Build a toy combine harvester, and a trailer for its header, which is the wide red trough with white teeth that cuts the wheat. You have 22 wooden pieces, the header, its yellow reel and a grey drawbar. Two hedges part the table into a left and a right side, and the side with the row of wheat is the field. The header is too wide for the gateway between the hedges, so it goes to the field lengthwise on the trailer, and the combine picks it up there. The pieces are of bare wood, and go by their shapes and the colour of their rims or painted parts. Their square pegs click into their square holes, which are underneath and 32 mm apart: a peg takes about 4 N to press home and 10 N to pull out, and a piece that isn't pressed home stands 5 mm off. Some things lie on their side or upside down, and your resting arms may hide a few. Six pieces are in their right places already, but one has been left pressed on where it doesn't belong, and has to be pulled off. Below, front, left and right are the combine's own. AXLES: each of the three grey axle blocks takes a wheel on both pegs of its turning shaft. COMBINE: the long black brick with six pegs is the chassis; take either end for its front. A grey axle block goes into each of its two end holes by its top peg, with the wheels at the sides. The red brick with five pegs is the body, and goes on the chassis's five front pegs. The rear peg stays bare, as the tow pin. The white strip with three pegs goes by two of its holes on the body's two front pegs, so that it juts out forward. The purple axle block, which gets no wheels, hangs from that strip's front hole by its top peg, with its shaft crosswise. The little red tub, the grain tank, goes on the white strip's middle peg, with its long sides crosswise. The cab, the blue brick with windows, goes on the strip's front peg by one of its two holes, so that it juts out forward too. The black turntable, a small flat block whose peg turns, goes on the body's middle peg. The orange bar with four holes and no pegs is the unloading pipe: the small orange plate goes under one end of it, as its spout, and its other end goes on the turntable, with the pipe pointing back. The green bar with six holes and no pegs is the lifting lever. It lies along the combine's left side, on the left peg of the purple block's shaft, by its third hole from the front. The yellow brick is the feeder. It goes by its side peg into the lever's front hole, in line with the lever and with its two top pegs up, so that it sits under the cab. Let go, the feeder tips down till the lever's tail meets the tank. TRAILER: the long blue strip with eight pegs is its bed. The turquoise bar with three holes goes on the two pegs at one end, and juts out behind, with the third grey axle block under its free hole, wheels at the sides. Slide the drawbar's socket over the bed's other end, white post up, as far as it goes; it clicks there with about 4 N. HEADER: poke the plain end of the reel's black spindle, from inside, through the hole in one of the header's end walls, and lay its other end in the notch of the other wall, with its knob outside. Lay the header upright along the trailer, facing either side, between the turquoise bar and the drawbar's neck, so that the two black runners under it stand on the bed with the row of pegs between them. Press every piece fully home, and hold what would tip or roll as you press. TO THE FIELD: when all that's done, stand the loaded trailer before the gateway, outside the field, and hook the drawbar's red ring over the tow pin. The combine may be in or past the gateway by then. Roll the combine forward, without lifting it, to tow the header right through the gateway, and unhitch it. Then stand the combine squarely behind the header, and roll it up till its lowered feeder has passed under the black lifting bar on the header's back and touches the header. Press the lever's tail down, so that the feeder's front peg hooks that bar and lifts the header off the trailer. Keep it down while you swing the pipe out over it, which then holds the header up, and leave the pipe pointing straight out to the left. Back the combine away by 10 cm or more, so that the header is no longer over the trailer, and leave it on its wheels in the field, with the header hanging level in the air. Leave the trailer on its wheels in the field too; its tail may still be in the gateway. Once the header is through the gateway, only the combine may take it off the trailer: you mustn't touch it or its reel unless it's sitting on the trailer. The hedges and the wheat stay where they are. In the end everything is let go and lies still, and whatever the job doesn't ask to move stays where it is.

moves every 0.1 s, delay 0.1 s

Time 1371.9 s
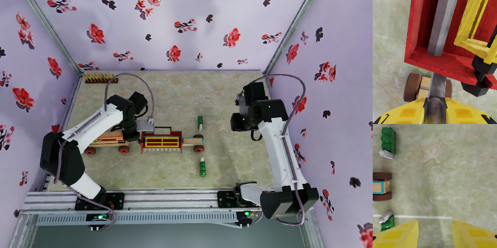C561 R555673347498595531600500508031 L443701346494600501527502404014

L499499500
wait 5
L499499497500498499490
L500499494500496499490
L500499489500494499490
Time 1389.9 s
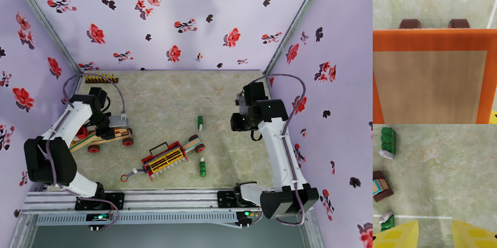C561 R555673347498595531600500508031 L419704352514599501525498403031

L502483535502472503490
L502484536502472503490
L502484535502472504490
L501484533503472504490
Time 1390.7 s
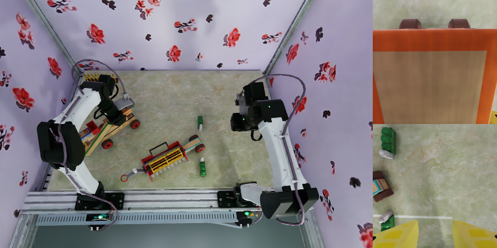C561 R555673347498595531600500508031 L425702368513599506569495428031

L501485530503471505490
L501485527502471504490
L501486524502471504490
L501486524501471504490
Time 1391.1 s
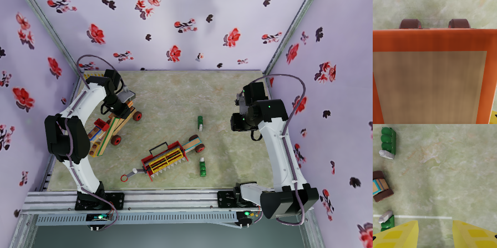C561 R555673347498595531600500508031 L428702377510599509586496449031

L502486521501471504490
L502486520500471504490
L502486517500471504490
L502487516500471504490
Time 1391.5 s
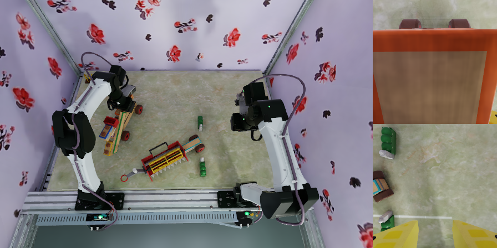C561 R555673347498595531600500508031 L431703385507599511597496476031

L502487514500471504490
L502487513500471504490
L502487512500471504490
L501487511500471504490
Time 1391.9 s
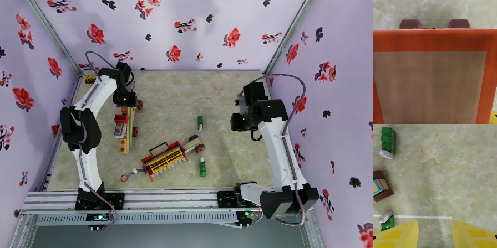C561 R555673347498595531600500508031 L434703389503599511600497499031

L501487510500471504490
L501488508500471504490
L501488506500471503490
L501488505500472503490
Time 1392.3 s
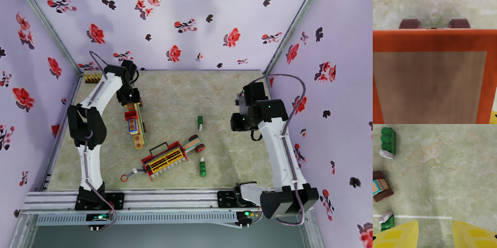C561 R555673347498595531600500508031 L437704393500599511597498525031

L500490502500476503490
L499491500500481503490
L498491498500486503490
L497492497500491503490
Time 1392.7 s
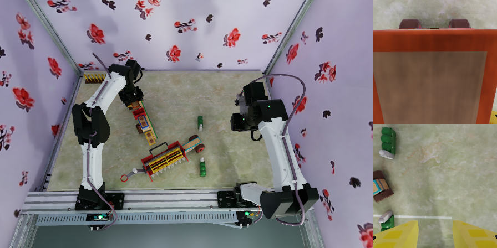C561 R555673347498595531600500508031 L439705394497600509589498545031

L497494497501495503490
L497496496501497504490
L497495497501498503490
L496491499502499503490
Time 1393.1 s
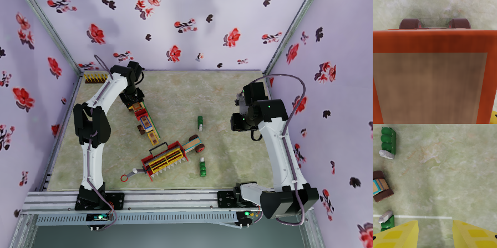C561 R555673347498595531600500508031 L439706393495600509587500550031

L496490498
L497490497
L497490497
L497490497
L497490497
L497490497
L497490497
L497490497
L497491497
L498491497
L498491497
L498491497
L498491497
L498491497
L498491497
L498491497
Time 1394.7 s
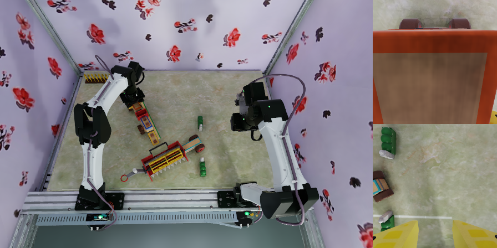C561 R555673347498595531600500508031 L439706393494599509587501550031

L498492499
L499493502
L500493504
L500493505503500499490
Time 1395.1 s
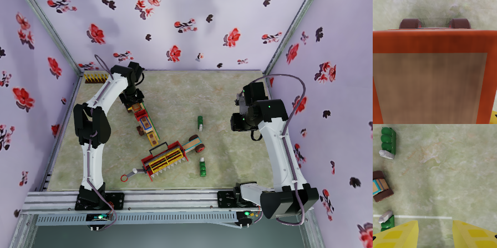C561 R555673347498595531600500508031 L438706391493600506586503550031

L500493506503500499490
L500493506503500499490
L501493506504500499490
L501493506504500499490
L501495505504500499490
L502497504504500499490
L502499504504500499490
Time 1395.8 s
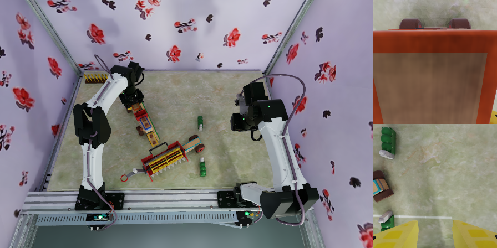C561 R555673347498595531600500508031 L438706390493600506586503550031

L503502505504500499490
L504503507504500499490
L504504508504500499490
L504505508504500499490
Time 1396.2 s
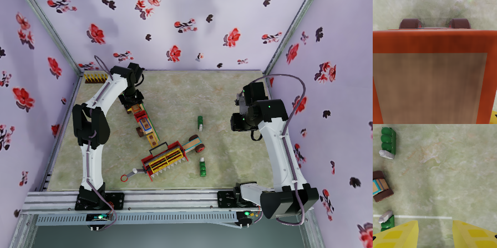C561 R555673347498595531600500508031 L438706389493600506586503551031

L504506508504501499490
L504506508504501499490
L504506508504501499490
L504506508503501499490
